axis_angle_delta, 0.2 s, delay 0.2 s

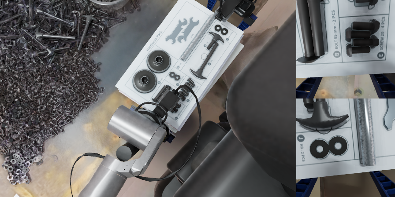R 255 -387 42, -2 32 -95, 100 3 -2, 102. L 196 18 52, -1 -23 -97, -99 -10 4, 89. Camera 152 99 1002, 12 -13 -99, -74 -67 0

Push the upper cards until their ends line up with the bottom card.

right position: 3.4 -0.4 10.4; rotation: -0.22 0.14 -0.97 17.3
left position: -1.3 2.4 0.9; rotation: -0.49 0.55 0.68 26.1; gripper: 4.0
